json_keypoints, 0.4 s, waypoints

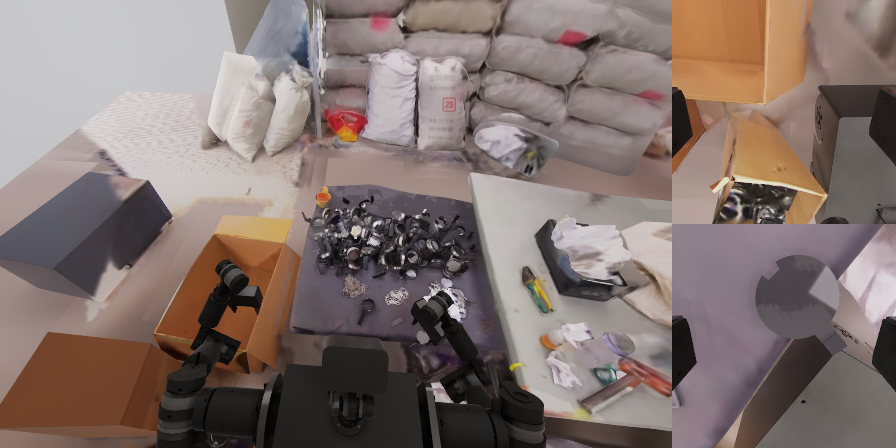R 362 -315 49, 0 0 -100, -85 -52 0, 86. L 373 410 137, -3 -1 -100, -1 -100 1, 86. Camera -85 26 1214, 66 4 -75, 6 -100 1
{"right": {"points": [362.0, -315.3, 168.6, 406.8, -287.5, 48.5, 316.2, -342.5, 48.8]}, "left": {"points": [375.8, 410.5, 257.3, 372.1, 356.8, 137.6, 373.3, 462.8, 137.0]}}

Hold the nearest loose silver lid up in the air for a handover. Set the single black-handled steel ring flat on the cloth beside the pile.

{"right": {"points": [362.5, -315.7, 167.9, 407.1, -288.1, 47.7, 316.5, -343.1, 48.1]}, "left": {"points": [422.3, 310.6, 213.0, 418.4, 243.9, 100.1, 441.9, 346.6, 88.4]}}
